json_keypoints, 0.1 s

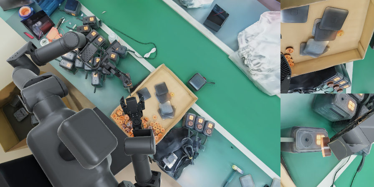R 274 90 146, 25 68 -69, 94 -35 -1, 80. L 302 161 198, 32 -76 -56, -13 -62 77, 24. Camera 229 -59 1209, 8 12 -99, 81 -58 0
{"right": {"points": [243.8, 8.3, 228.7, 226.9, 107.8, 146.8, 320.2, 72.9, 145.7]}, "left": {"points": [263.3, 252.2, 265.1, 299.0, 146.8, 214.9, 304.7, 174.5, 180.6]}}

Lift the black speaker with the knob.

{"right": {"points": [245.5, 34.5, 207.0, 228.4, 131.2, 122.0, 321.8, 96.3, 121.9]}, "left": {"points": [254.8, 249.0, 271.4, 290.4, 155.2, 203.5, 296.8, 178.5, 182.3]}}
